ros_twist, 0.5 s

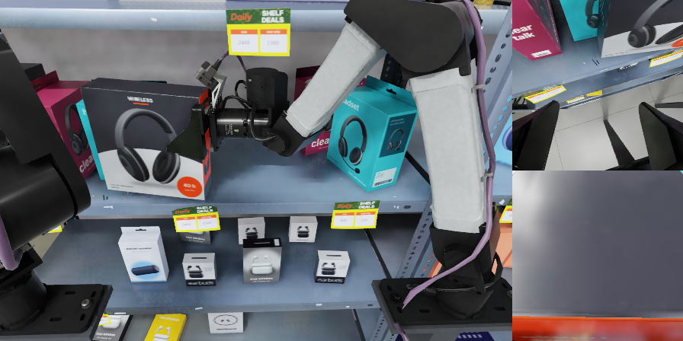R 289 132 147, 14 99 -3, 99 -14 0, 62. L 170 341 201, 82 -26 -51, -30 -95 0, 86. Camera -256 -4 424, 84 -3 -55, -3 -100 1

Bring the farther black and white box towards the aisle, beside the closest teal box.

right_twist: {linear: {x: 0.003, y: 0.001, z: -0.004}, angular: {x: -0.01, y: 0.01, z: 0.01}}
right_gripper: {position: 0.087}
left_twist: {linear: {x: 0.000, y: 0.000, z: 0.000}, angular: {x: 0.00, y: 0.00, z: 0.00}}
left_gripper: {position: 0.087}
